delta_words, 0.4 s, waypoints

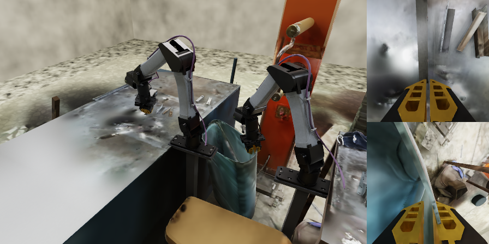R 335 726 894, 18 98 -1, 98 -18 7, 11. L -189 604 1076, 2 95 30, 97 6 -25, 2. Camera 1413, 0 53 85, 100 0 0

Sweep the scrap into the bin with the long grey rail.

R left 3 up 1 away 4 tipaway 1 tipleft 1 close 11 L right 22 down 27 near 16 tipnear 6 ccw 2 close 2
